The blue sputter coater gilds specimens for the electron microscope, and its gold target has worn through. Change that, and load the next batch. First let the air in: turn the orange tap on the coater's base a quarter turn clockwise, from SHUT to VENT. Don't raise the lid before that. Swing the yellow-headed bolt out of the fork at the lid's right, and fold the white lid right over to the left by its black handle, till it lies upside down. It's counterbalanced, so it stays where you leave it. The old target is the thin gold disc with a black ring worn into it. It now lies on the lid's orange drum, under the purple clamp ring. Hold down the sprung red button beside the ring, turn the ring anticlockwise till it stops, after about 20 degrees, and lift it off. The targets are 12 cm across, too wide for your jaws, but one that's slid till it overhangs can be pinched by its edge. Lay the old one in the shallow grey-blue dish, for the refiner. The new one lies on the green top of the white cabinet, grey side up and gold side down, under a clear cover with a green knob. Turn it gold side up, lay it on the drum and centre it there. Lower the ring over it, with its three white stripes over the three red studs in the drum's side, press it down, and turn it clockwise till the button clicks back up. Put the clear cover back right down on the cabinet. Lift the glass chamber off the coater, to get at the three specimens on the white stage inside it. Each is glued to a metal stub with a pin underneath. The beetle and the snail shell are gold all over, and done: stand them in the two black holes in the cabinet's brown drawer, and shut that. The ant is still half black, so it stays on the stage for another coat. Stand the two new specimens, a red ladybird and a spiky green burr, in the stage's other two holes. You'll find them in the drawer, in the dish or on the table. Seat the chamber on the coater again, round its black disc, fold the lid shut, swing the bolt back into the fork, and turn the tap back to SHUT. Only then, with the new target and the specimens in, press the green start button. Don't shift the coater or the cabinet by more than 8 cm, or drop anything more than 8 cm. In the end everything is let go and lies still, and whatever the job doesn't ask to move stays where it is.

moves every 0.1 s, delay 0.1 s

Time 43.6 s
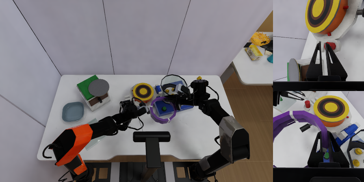C558 R542685354415543530534500594011 L500693354523549584535576446010

R508529479 L506484495518508505506
R506531482 L506485494518507504500
R504532484 L507485493517507504505
R502533485 L507486493517507505500
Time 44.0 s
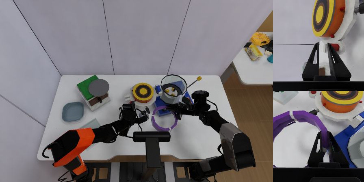C558 R545696347415543530534500594011 L502691353528533590518591462017

R502533485 L507487493517507505505
R502533485 L507489493517507505500
R501534487 L507490493516507505506
R501531490 L506490494515507505500
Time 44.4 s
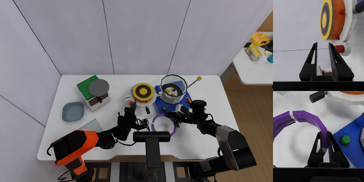C558 R546709341415542531534499594011 L504689350533517593502598482023

R501522494498502500490 L505490496510505502500
R501518498 L502495499505502498500
R501516500 L501497500503500496500
R501514500 L501499500502500497500
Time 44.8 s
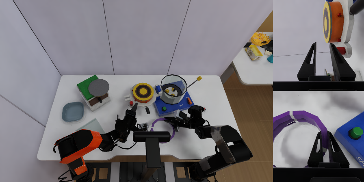C558 R546718339415542531534499594011 L505690349538510592495600492026

R502513500498502500490 L501497500502500497500
R501508501 L501494500502500496500
R501506501 L501491500502500496500
R501506501 L500489501502500496500
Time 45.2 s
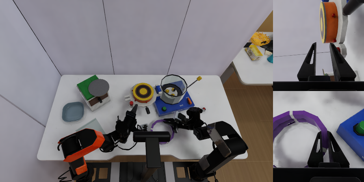C558 R545723338415542530534500594011 L505693349538510592494599491026

R502506501 L500488500502500496500
R502506501 L500487500502500496500
R501506501 L500487500502500496500
R501505501 L500490500502500497500
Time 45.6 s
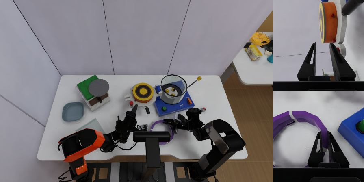C558 R545725338414542530533500594011 L505693349538510592494599492026

R501503501 L500493500
R502501501 L500496500
R502501501 L501498500
R502501501
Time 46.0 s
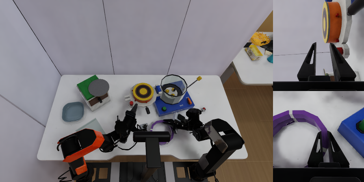C558 R545726338414542531533500594011 L505691349538508592496600493026

R502501501
hold
hold
hold
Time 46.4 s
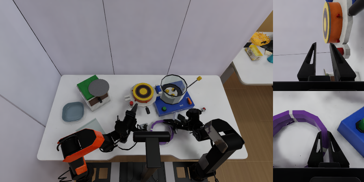C558 R545726338415542531534500594011 L505691349538508592497600493026

hold
hold
R500500500500500500517
R500500500500500500517
R500500500500500500513
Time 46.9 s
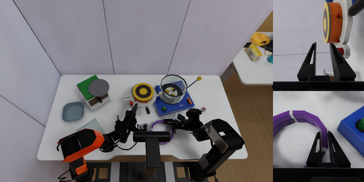C558 R546726338415542532535500594019 L505691349538508592497600493026

hold
hold
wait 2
R499485501
R498471502
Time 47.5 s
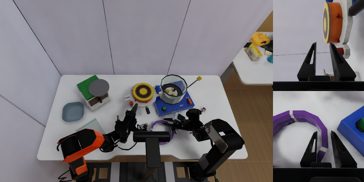C558 R546726338415543531535502594026 L505691349538508592497600493026

R494463513502501500500
R490466522502502499500
R487472525
R486472525501501499500
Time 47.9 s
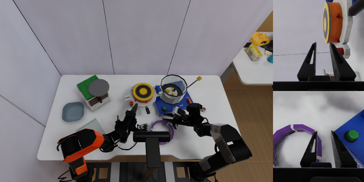C558 R544715343417544533537501593026 L505691349538508592497600493026

R486473526500502499494
R486474526500501499494
R486474526500501499494
R486474526
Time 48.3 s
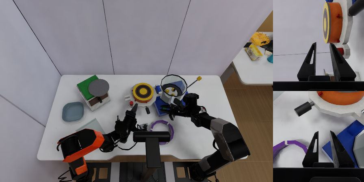C558 R539705353418546535539501592021 L505691349538508592497600493026

R486474525501502499500
R486475526
R485475526500501499495
R485477528499502499495
